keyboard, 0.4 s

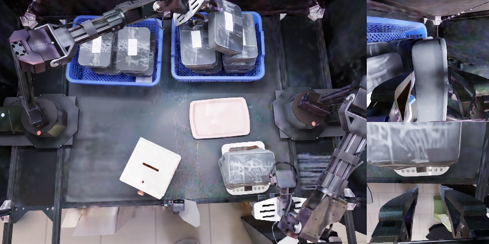R 259 809 -70, -6 96 28, 100 5 7, 31. L 102 734 506, 82 51 24, 53 -85 0, 49. Camera 952, 1 98 20, 100 -1 0

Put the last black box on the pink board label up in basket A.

R> d9 f11 w3 i4 q1 l1 x1 L> a2 z11
